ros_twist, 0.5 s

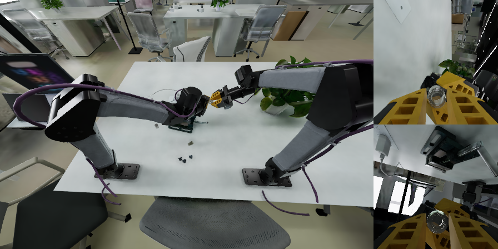R 332 -111 159, -6 89 -46, -95 -19 -25, 21. L 324 -77 165, 73 -59 -35, 31 -17 94, 18. Camera -79 2 554, 55 4 -83, 4 -100 -2

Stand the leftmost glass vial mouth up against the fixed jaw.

right_twist: {linear: {x: -0.004, y: -0.018, z: 0.009}, angular: {x: 0.01, y: 0.02, z: 0.02}}
right_gripper: {position: 0.050}
left_twist: {linear: {x: -0.006, y: 0.021, z: -0.003}, angular: {x: 0.05, y: 0.02, z: 0.00}}
left_gripper: {position: 0.014}
